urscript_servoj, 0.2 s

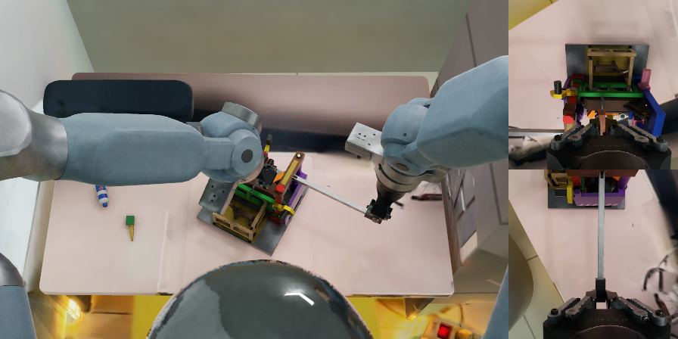R joints 64 68 -142 105 105 -22 -9, 400 -256 145, 0 1 -100, 82 -57 -1, 14. L joints -40 -79 97 -90 41 -23 34, 501 -58 148, 28 -20 -94, 57 82 -1, 10. Camera 5 8 1215, 43 -5 -90, -11 -99 0
servoj([1.1150, 1.1806, -2.4714, 1.8311, 1.8314, -0.3760, -0.1499]) # right
rq_move(221) # right
servoj([-0.6943, -1.3704, 1.6944, -1.5716, 0.7208, -0.3997, 0.5875]) # left
rq_move(231) # left

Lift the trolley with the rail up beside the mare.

servoj([1.1118, 1.2101, -2.4729, 1.8214, 1.8548, -0.3664, -0.1571]) # right
rq_move(255) # right
rq_move(255) # left
